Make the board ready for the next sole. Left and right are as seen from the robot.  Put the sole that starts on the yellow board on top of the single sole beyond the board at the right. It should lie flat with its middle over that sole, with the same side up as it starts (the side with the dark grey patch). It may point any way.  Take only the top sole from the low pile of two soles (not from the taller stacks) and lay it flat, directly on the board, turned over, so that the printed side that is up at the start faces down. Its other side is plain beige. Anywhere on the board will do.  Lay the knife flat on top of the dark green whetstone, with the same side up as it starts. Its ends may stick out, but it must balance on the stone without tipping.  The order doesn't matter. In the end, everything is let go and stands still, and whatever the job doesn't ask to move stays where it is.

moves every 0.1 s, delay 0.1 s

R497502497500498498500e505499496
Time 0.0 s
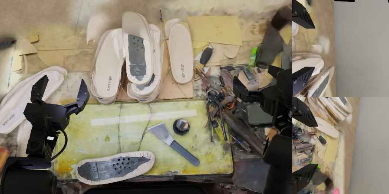C574 R579726335475559577595502530108e580718213 L441727335514526595599498486108e428720188

R489507489499494493500e517494484
R475516475497487488500e534486471
R458526459495480486500e546476460
R442537440492475487500e553466457
R431545421489472490500e554457460
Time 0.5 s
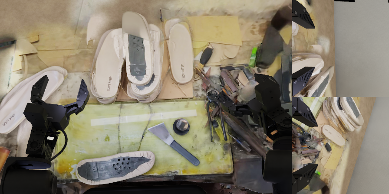C574 R567733324469566569587489549108e593711203 L441727335514526595599498486108e428720188

R428545406487473494500e550452468
R434539401485476498500e542454479
R449529411486481500500e531462489
R470517440491488501500e519475494
R487507473496495500500e508489497
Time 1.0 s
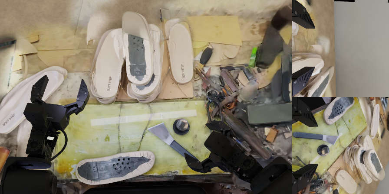C574 R536750283452579538560498580108e613692191 L441727335514526595599498486108e428720188

R497502492
hold
hold
hold
hold
R497509500500501501460
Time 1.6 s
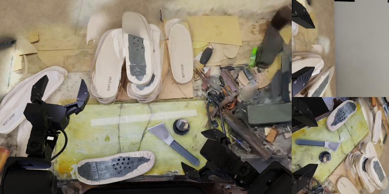C574 R534751279451580536558499581108e615689190 L441727335514526595599498486108e428720188

R495517500500501502460
R492528499500502503460
R490533499501503503460
R491530498500503502472
R492523498500502501482
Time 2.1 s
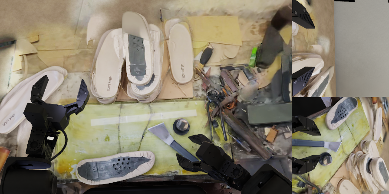C574 R531763279450577539561500579053e612691189 L441727335514526595599498486108e428720188

R493516503500501501492
R494514503
R495512505
R495511504
R496506502
